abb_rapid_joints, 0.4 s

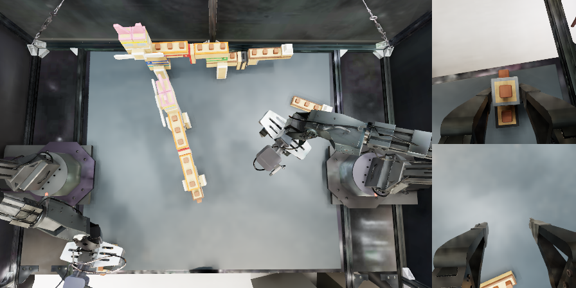R joints -22 -10 40 8 50 -76, 98 -175 92, -6 21 -98, 65 75 12, 49. L joints -38 -7 58 -66 37 113, -262 311 54, -65 5 -76, 9 100 -1, 31. Camera 0 0 850, 11 -2 -99, 0 -100 2
T_ROB_R: MoveAbsJ [-21.8,-9.8,39.9,7.6,50.1,-75.8], vmax, fine, tool0;
T_ROB_R: g_MoveTo 48.5;
T_ROB_L: MoveAbsJ [-38.2,-7.1,58.4,-65.9,36.9,113.2], vmax, fine, tool0;
T_ROB_L: g_MoveTo 31.1;

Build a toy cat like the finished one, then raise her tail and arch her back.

T_ROB_R: MoveAbsJ [-38.2,-6.6,39.1,2.6,52.7,-52.8], vmax, fine, tool0;
T_ROB_R: g_MoveTo 49.0;
T_ROB_L: g_MoveTo 0.0;
